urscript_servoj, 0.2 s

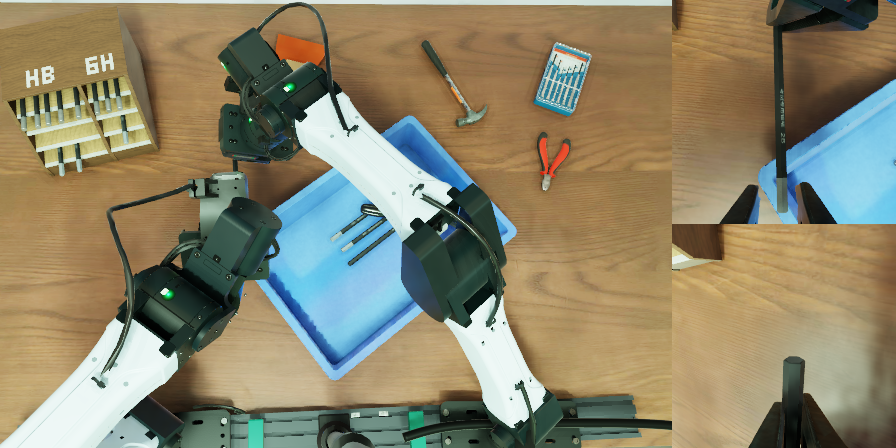R joints 40 136 126 -55 -18 40, 405 140 118, 8 50 -86, 7 -87 -49, 7. L joints -39 62 46 -39 -23 -31, 264 133 170, 64 1 -77, 2 -100 0, 18. Camera 30 30 885, 32 -4 -95, -3 -100 3
servoj([0.7060, 2.3817, 2.1941, -0.9570, -0.3077, 0.7065]) # right
rq_move(236) # right
servoj([-0.6739, 1.0848, 0.7978, -0.6793, -0.3965, -0.5427]) # left
rq_move(209) # left

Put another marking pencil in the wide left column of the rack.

servoj([0.6928, 2.4069, 2.2510, -0.9759, -0.2833, 0.7581]) # right
rq_move(255) # right
servoj([-0.6735, 1.0804, 0.7644, -0.6628, -0.4058, -0.5336]) # left
rq_move(212) # left
